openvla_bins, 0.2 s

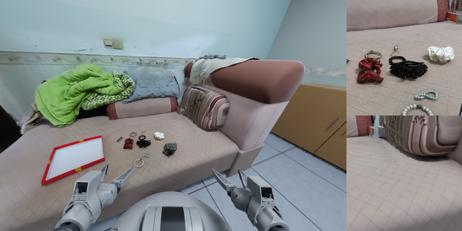R 263 277 492, -1 -11 99, 100 3 1, 119. L -251 246 475, -1 -13 99, 100 4 1, 119. Base. Camera 592, 4 -88 -48

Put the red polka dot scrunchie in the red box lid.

128 128 128 128 128 128 253 128 128 128 128 128 128 253 136 127 127
